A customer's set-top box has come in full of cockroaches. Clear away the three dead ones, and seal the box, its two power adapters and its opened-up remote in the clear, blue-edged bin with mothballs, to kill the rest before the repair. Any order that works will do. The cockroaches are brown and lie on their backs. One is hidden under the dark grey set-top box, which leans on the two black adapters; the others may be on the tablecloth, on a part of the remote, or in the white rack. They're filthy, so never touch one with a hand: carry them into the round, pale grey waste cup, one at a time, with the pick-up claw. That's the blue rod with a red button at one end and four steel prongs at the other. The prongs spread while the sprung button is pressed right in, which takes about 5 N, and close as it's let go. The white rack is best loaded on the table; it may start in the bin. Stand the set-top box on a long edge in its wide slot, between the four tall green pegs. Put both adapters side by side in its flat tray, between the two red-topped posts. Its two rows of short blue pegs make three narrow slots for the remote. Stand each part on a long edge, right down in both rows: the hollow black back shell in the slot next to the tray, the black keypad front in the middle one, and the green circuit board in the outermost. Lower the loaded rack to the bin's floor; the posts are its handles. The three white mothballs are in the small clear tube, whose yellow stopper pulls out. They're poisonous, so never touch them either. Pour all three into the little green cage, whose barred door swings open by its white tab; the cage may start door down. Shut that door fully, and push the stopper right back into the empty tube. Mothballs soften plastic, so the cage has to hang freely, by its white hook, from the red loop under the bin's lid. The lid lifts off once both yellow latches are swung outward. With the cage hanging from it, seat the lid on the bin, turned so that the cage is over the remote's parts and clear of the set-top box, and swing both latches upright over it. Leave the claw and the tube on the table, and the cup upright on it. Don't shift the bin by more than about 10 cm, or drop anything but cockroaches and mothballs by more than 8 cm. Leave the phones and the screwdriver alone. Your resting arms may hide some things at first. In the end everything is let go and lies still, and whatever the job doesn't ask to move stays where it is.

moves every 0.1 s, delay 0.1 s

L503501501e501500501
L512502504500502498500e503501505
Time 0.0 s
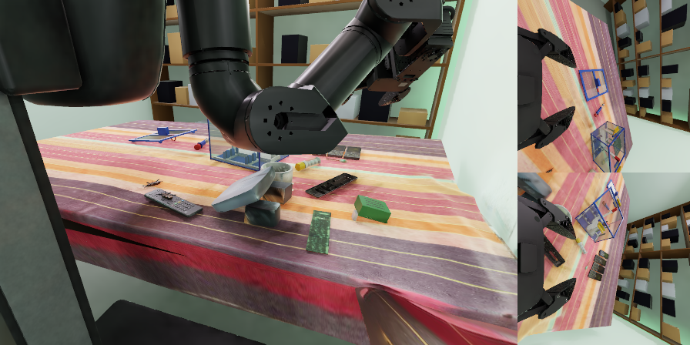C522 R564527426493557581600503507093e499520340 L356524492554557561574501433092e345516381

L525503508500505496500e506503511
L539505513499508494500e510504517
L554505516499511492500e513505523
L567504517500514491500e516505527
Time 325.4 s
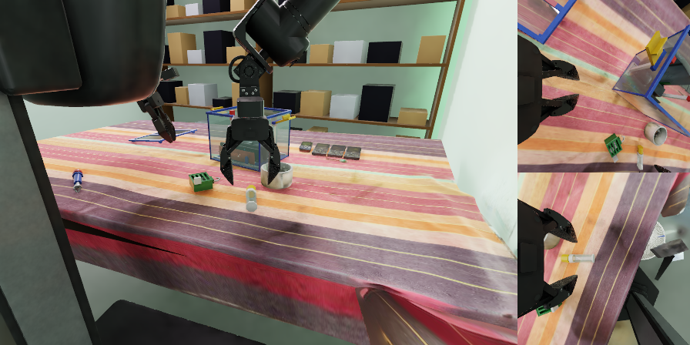C522 R496572395500600497400500495080e549439388 L423565482542591498504496400034e338458449

L499498505
hold
hold
hold
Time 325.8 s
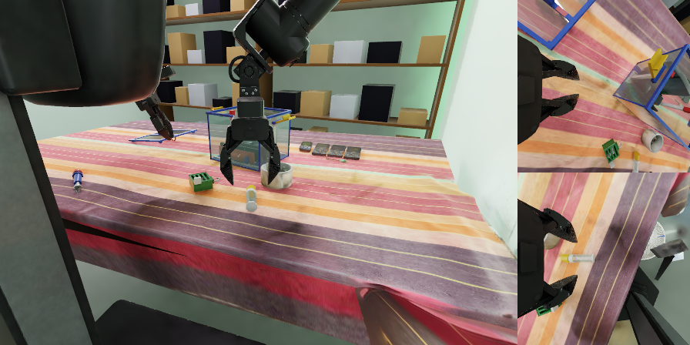C522 R496572395500600497400500495080e549439388 L422564484543590500508497400034e336457448

L500501503500499499500e500500500
L501502510499494497500e499501499
L499504520498486494500e498503498
L496505533498479491500e496505497
L487506548499473489500e495506495
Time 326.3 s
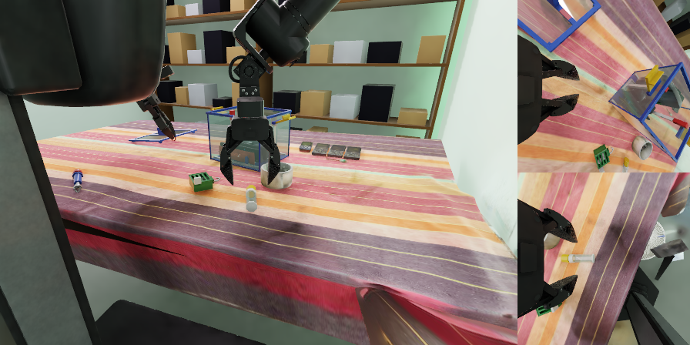C522 R496572395500600497400500495080e549439388 L423565490549587505521494402034e335458447

L475506561500468489500e494507495
L461505571502465490500e494508494
L449503575504464492500e494507494
L440502571505465494500e495506495
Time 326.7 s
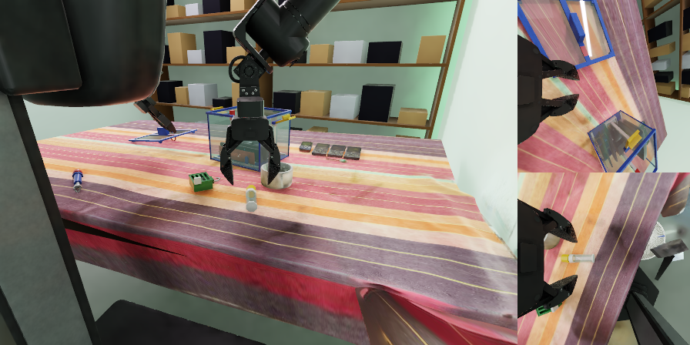C522 R496572395500600497400500495080e549439388 L413565516555577531561488421034e333461445

L438501561505469496500e495506495
L445500545504476498500e496505496
L463500527502486499500e497503498
L485499511501495499500e499501499
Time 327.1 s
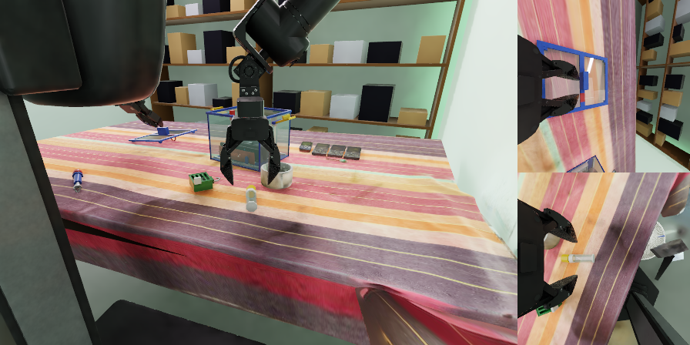C522 R496572395500600497400500495080e549439388 L391565537542572555586488450034e332463444

L497500503
L500500500
hold
hold
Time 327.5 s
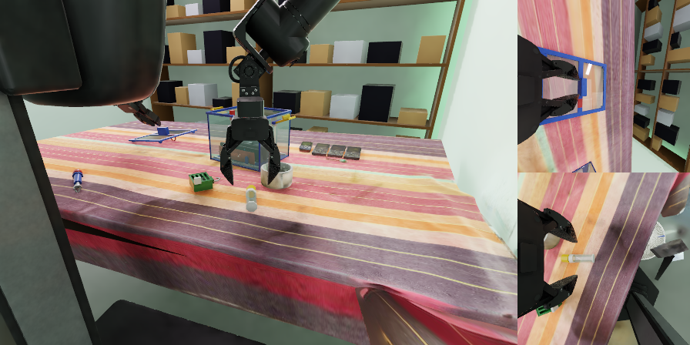C522 R496572395500600497400500495080e549440389 L389564539541571557587488452034e332463444

R498500503500502500500e500501501
R490500509501506501500e499505502
R480501520501512503500e498510504
R472501527501518505500e498515505
R467500534501522506500e497519506
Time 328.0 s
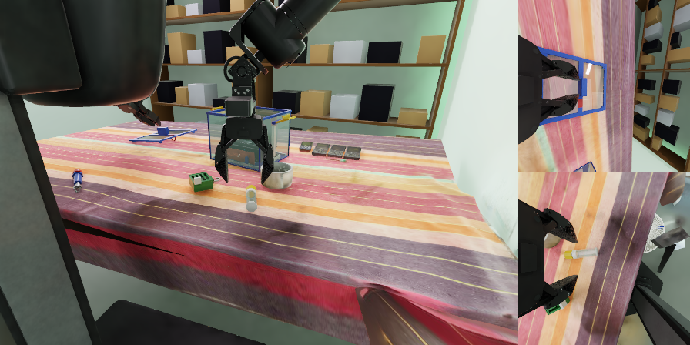C522 R489572402496600498401496512080e549444390 L389564539541571557587488452034e332463444

R464499535499526506500e496523506
R463498537498529507500e495526506
R464497535496530507500e495527505
R469497529493531506500e494527504
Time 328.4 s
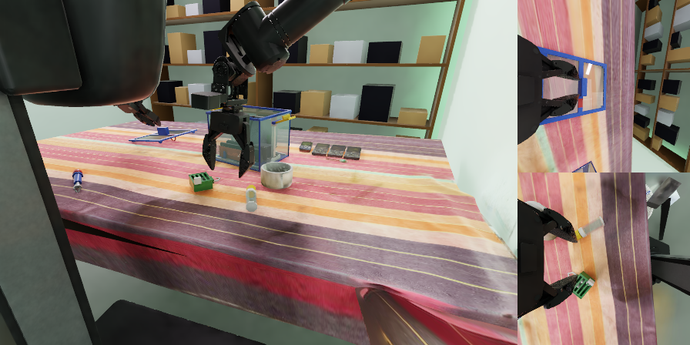C522 R477571414488599498412490546080e547451391 L389565539541571556587488452034e332463444

R472496524491531506500e495526502
R476496517490528506500e495524500
R479496512490525506500e496522499
R483496507490521505500e496518498
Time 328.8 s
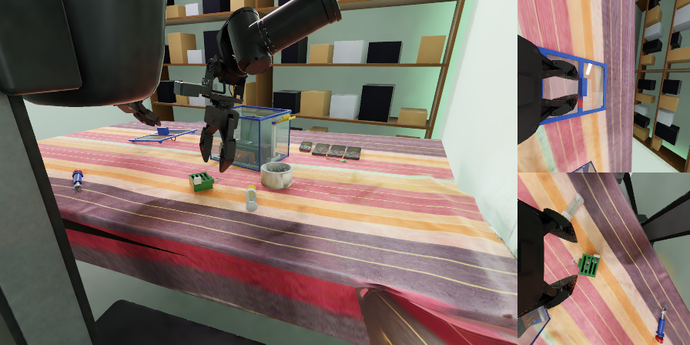C522 R467570422478597492440494580080e546461392 L389565539541571556587488452034e332463444

R487496504492515504500e497514499
R492497502495508502500e498509500
R496499501498503501500e499504500
R498500501
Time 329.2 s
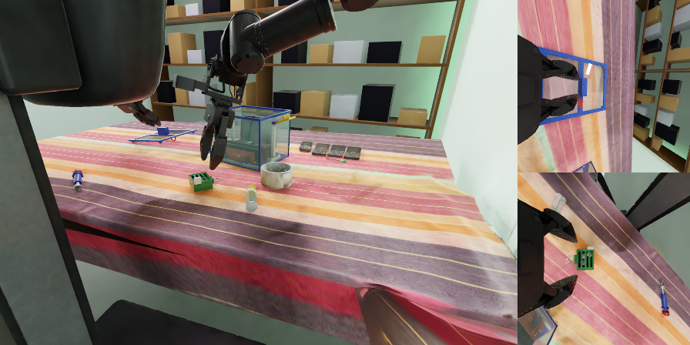C522 R464569423473595486456500590080e545466391 L389565539541571556587488452034e332463444

hold
hold
R498499501
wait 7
R500504500 L501502502500500500540
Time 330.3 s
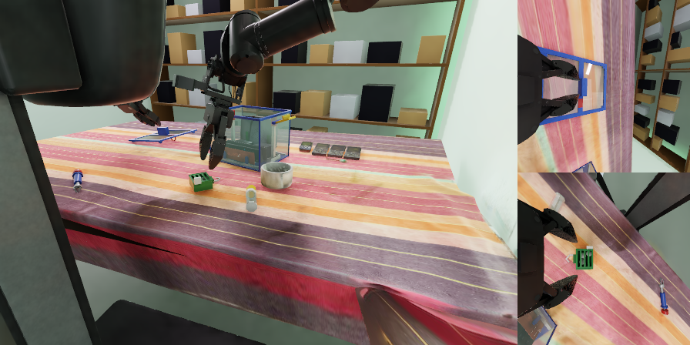C522 R463569423472595486457500590080e544466391 L389565539541571556587488452034e332463444

R500507500 L503504503500500500540
R499509499 L505506504500500500534
R499509498 L506506504500500500515
R499509498 L505505504500500500505
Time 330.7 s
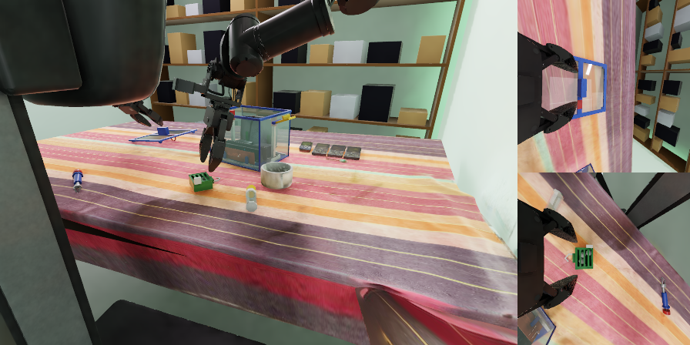C522 R462571423472595487457500590080e544467392 L389566541541572557587488453073e333464444

R500509499 L506505504
R499512498 L507507506
R498514497 L509509508
R496516496 L509510509
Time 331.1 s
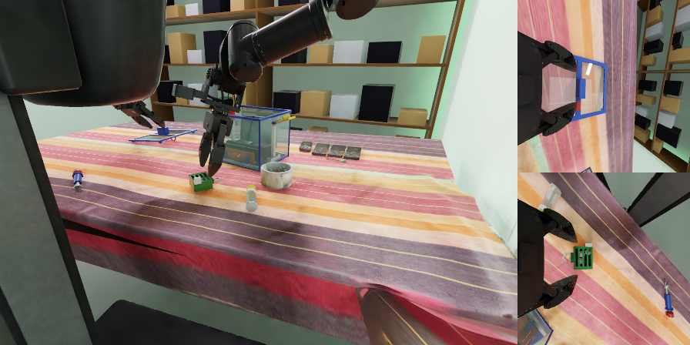C522 R462575423472595487457500590080e543469392 L390569542541572557587488453076e337466446

R496515496 L509509509
R498512497 L508507507
R499508497 L506504505
R500505499 L505502503
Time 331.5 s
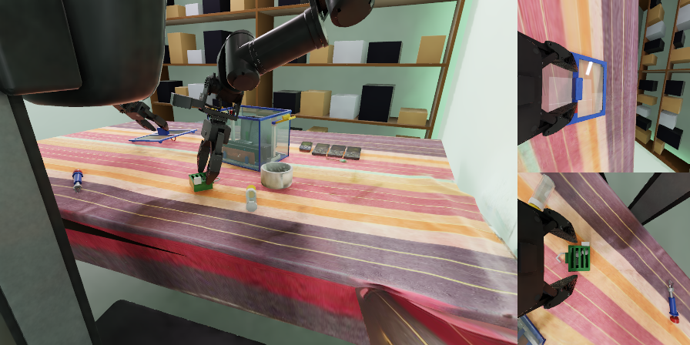C522 R460580422472595487457500590080e541472393 L392573545541572557587488453076e342469448

R500504498 L505501503
R500505499 L506501503
R500504498500499500475 L505500502501500500460
R500502499500499500475 L503499501501500500460
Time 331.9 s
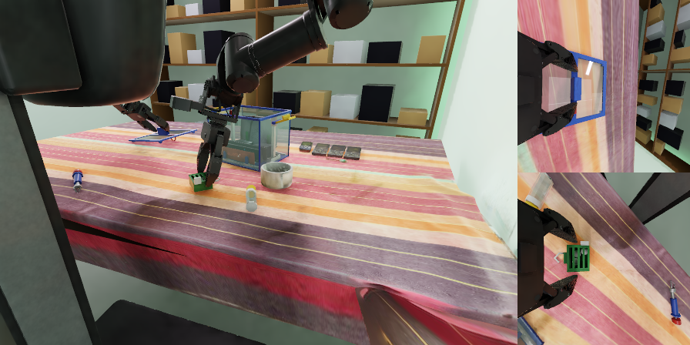C522 R460581422472595487457500590078e540473393 L393574546540572557587488453073e344470448

R501501499500500499480 L503499500500501499460
R501501499500500499491 L502499500500501500460
R501501499500500500491 L502499501500500500460
R501501500500500500491 L502500500500500500460
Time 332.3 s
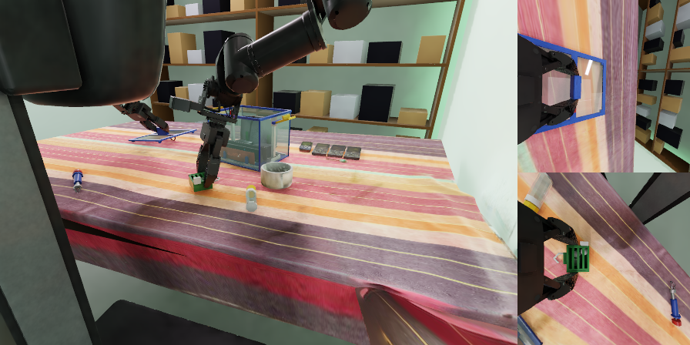C522 R460581422472595487457500590064e540473394 L393574546541571557587488452056e344470448

R501495500 L502493500
R502489499 L502487500
R501484500 L502482502
R501483502 L503481503
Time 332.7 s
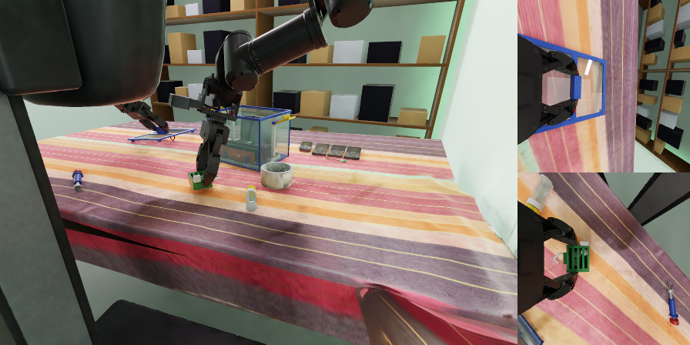C522 R460579421472595486457500590064e541472393 L393572546541572556587488452056e342469448

R501484502 L503481503
R501484501 L503480503
R501486501 L502481503
R501492501 L503487503
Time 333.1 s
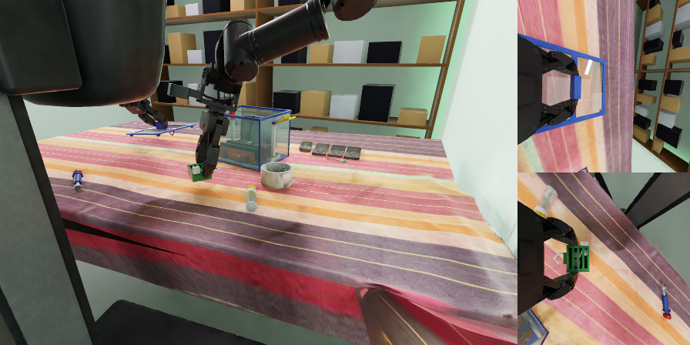C522 R460573421472595486457500590064e542469393 L393566545541572556587488452056e339465448

R501497501 L503493503
L503496502
L503496503
L503496503
L503496503
L503496502
L503496502
L503497502
L503497502
L503497502
L503497502
L503497502
L502497501
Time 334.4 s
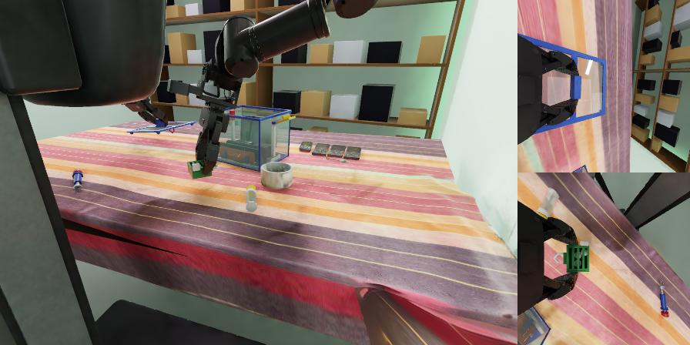C522 R460572422472595487457500590064e543468393 L393564546541572556587488452056e339464448

L501498501
hold
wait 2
L512494500500503499490e503498502
L545476499501512497490e510494507
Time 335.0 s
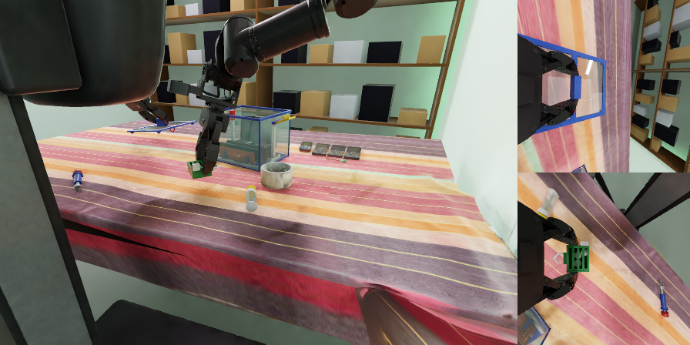C522 R460572422472595487457500590064e543468393 L394564546541572556587488452056e340464448

L586451497503523494490e521488513
L618424490504532493490e530480518
L629407476505538495490e538473520
L580436484504523496490e524481512
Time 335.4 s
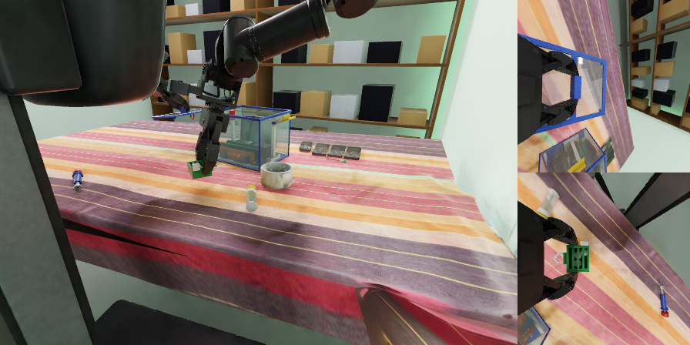C522 R460572422472595487457500590064e543468393 L428544542562568539563485424056e347459453

L573432476505523498490e526478510
L576424457505531503490e533470510
L568430469505523499490e528475508
L555432469505521501490e527474505
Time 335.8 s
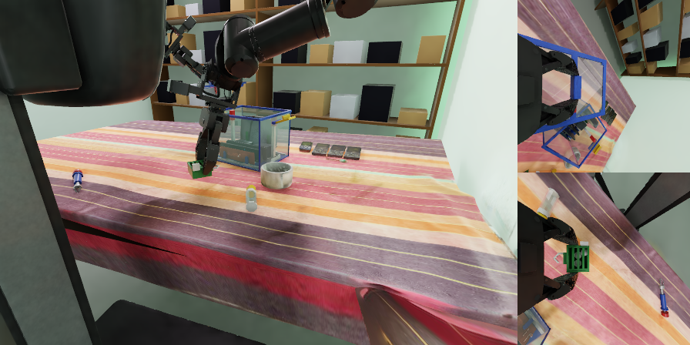C522 R460572422472595487457500590064e543468393 L460515530574565517530490405056e359449458

L542439458505523507490e530471503
L555418452507524504490e534465501
L538434462506517504490e526470499
L519464478503509503490e516483498
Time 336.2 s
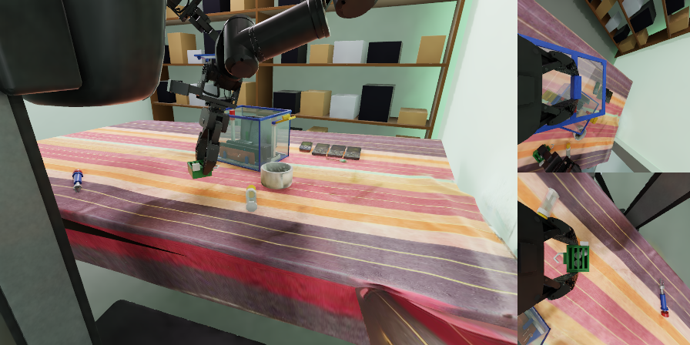C522 R460572422472595487457500590064e543468393 L477490514571570500501498400056e370438459

L508485491501504501490e507493499
L501498498
hold
hold
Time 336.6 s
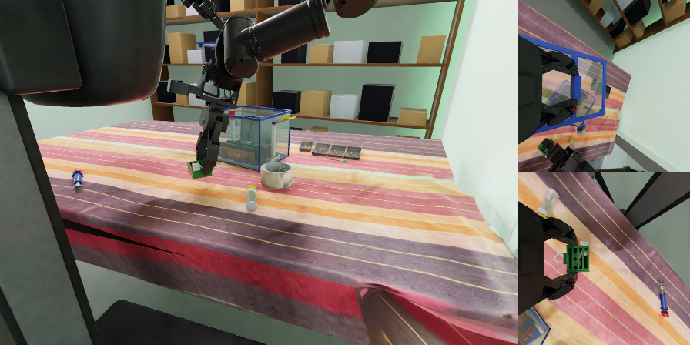C522 R460572422472595487457500590064e543468393 L481484510570572497495500400056e373434459

hold
R502497504502498499490e500497502
R508488516507492495490e499489506
R516476530514485490490e499478511
R519462543521480486490e498467515
R521450550525478482490e496460516
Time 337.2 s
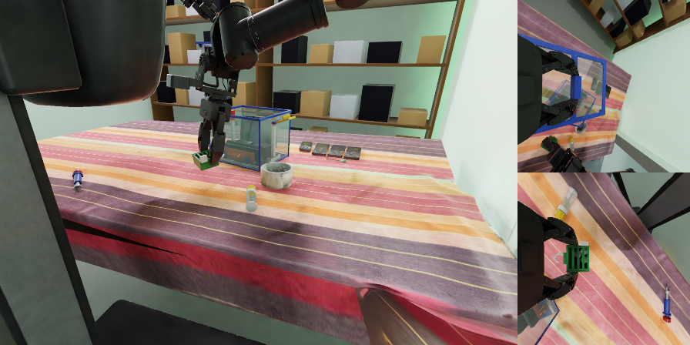C522 R465565430483598497444493582064e542462395 L480484510570572497495500400056e373434459

R519440552527478481490e495456514
R515436549526480481490e495455511
R512438541524483483490e494459507
R507448530519487486490e495467504
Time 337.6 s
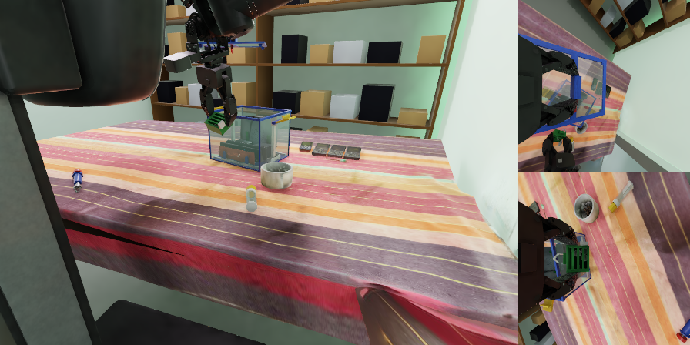C522 R472541451505595532420484558065e541446400 L480484510570572497495500400056e373434459

R504468516511492491490e496479502
R500487506505497497490e498491501
R500498501
hold
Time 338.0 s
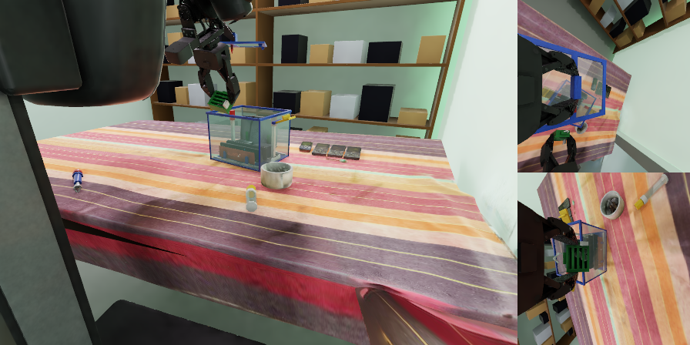C522 R474530457510588546414485548065e540438401 L480484510570572497495500400056e373434459

hold
hold
R502500505501499499490e499499501
R507496518506498497490e499496501
R515491535513497495490e497493502
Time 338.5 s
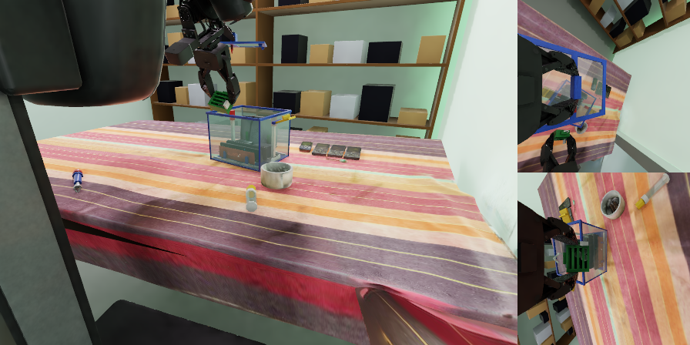C522 R474529459511587548413485547065e539438401 L480484510570572497495500400056e373434459

R521485547519496492490e496491502
R526479554522494490490e496489502
R525473555523491488490e496487502
R525468552524489486490e495485501
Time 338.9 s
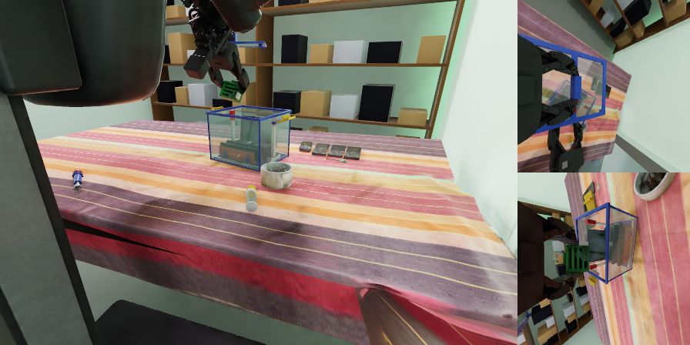C522 R481522478514569571408483534065e538434402 L480484510570572497495500400056e373434459

R520465545523487486490e495485501
R516468535520487486490e496486500
R511471527516488487490e496488500
R507479518512491489490e497491500
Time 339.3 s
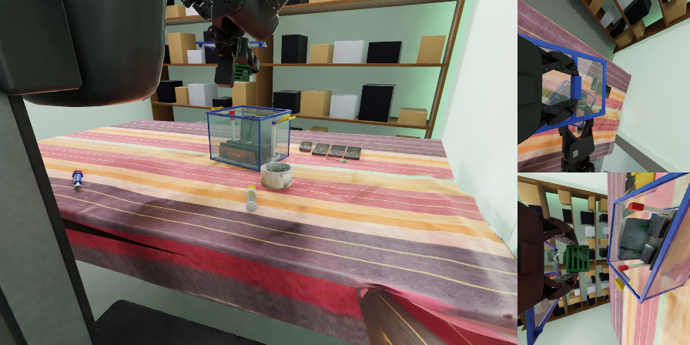C522 R487508496508541591401493512065e536429402 L480484510570572497495500400056e373434459

R504487510507494493490e498495500
R502497503502498497490e499498500
R502499501
hold
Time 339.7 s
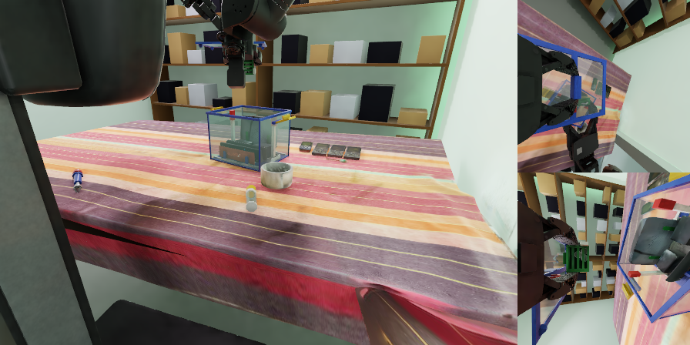C522 R488503499505532595400500505065e535427402 L480484510570572497495500400056e373434459

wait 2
R495499501
R490499500
R487499500
R489500499
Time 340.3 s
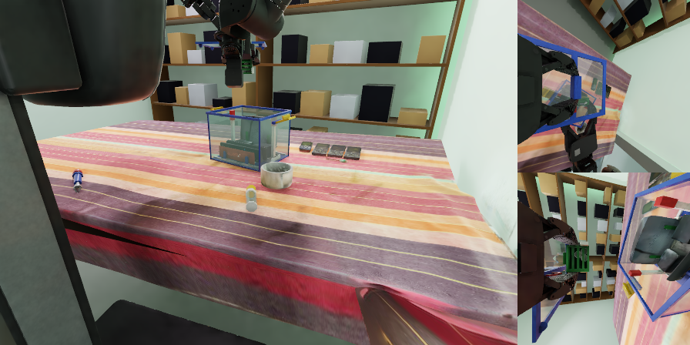C522 R486502499505532595400501505065e534427403 L480484510570572497495500400056e373434459

R490500499
R491501500
R491501500
R492501500
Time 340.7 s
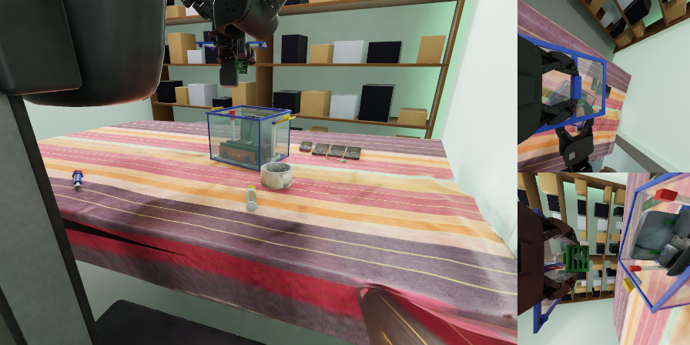C522 R483502499505532595400501505065e533427405 L480484510570572497495500400056e373434459

R493500500
R496501500
R496501500
R495501500
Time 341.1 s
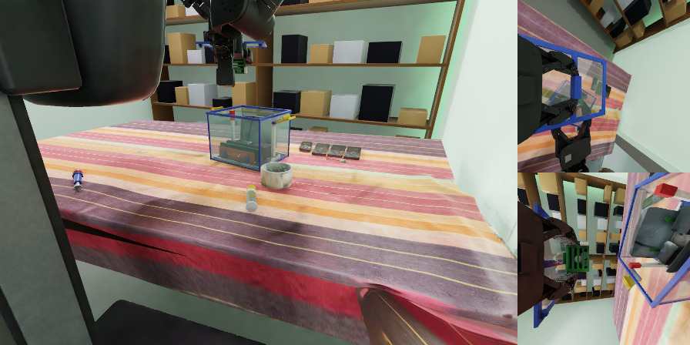C522 R480502499505532595400501505065e531427406 L480484510570572497495500400056e373434459

R494500501
R494500501
R495501500
R495501500
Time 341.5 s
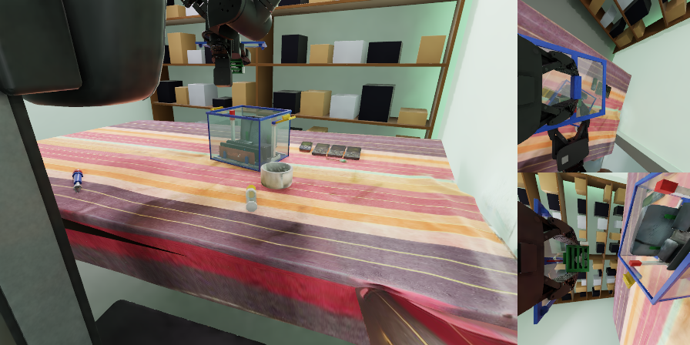C522 R479502499505532595400501505065e530427407 L480484510569572497495500400056e373434459

R497503500
R499504500
R500506500
R500506500
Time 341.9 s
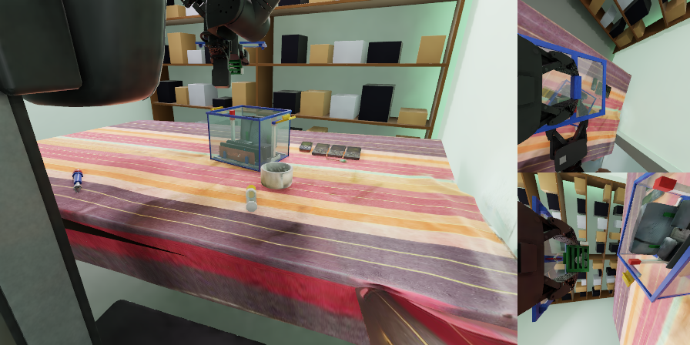C522 R478503500505532595400500505065e529428408 L480484510569572497495500400056e373434459

R500507499
R500505499
R500503499
hold
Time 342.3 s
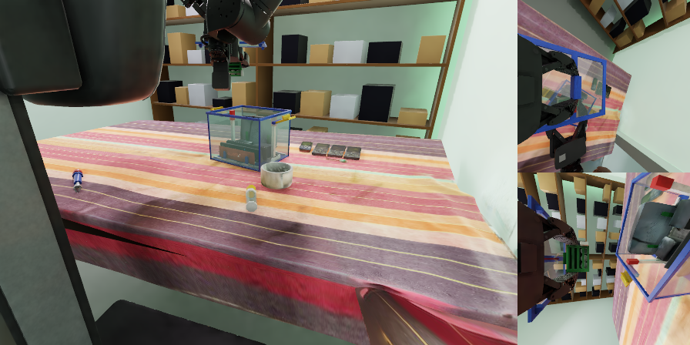C522 R478505499505532595400500505065e529429408 L480484510569572497495500400056e373434459

hold
hold
hold
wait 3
R500500500500501500520
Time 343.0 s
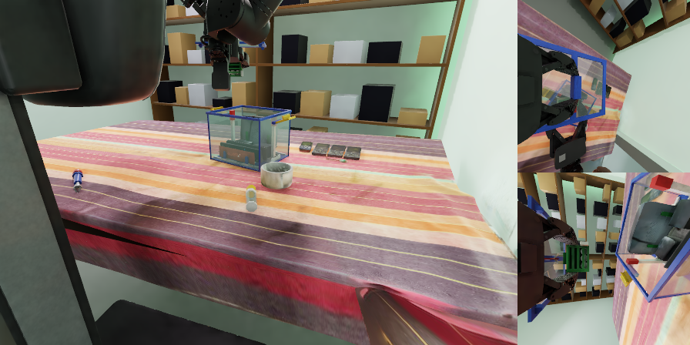C522 R478505499504532595400500505065e529429409 L480484510569572497495500400056e373434459

R500500500500501500520
R499500500500500500517
R499499501500500500507
hold
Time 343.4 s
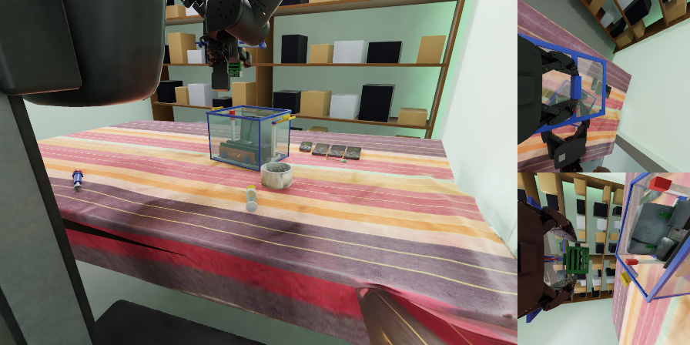C522 R478505499505532594400501505083e529430409 L480484510569572497495500400056e373434459

hold
hold
hold
hold
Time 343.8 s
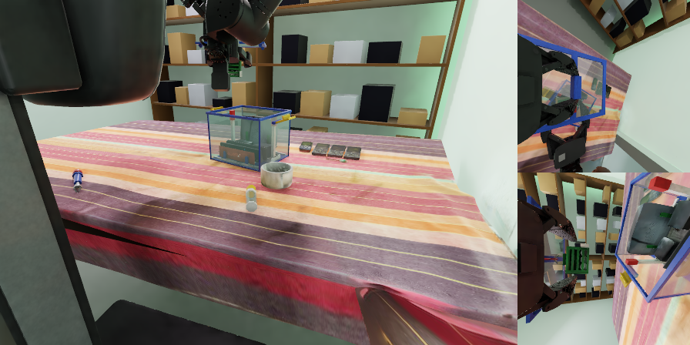C522 R478505499506532594400501506084e529429409 L480484510569572497495500400056e373434459

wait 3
R493499494499499501500e501499499
R476495478498497505500e501497499
R456489458496495511500e501496498
R443483443494493514500e502495497
R444479438494492514500e502494497
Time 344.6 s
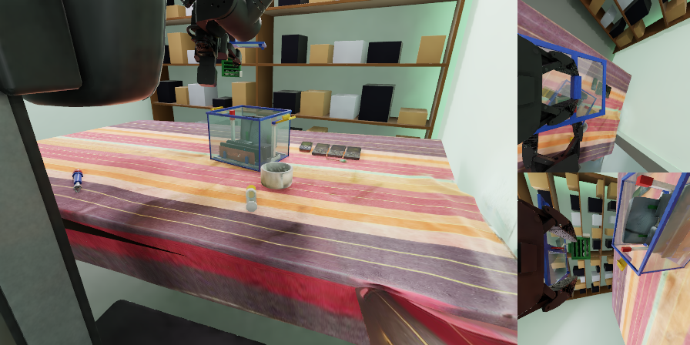C522 R466502488498537593400491501084e529428409 L480484510569572497495500400056e373434459

R454479444495492512500e501495497
R472486461496495508500e501496498
R489493483498498504500e501499499
R498498496
